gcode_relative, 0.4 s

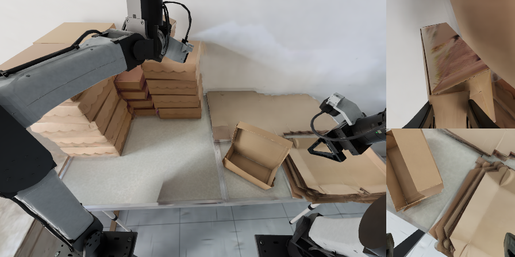R 216 -346 211, 40 28 -87, 56 -83 -1, 94. L 490 117 394, 97 10 -20, -23 39 -89, 28. Camera -82 -12 572, 69 4 -72, 3 -100 -3

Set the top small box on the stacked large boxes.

T1 G91 G1 X0.0 Y0.0 Z0.0 A0.0 B0.0 C0.0 S93.9
T2 G91 G1 X-0.3 Y-20.5 Z-8.8 A3.9 B-0.3 C-0.9 S25.7
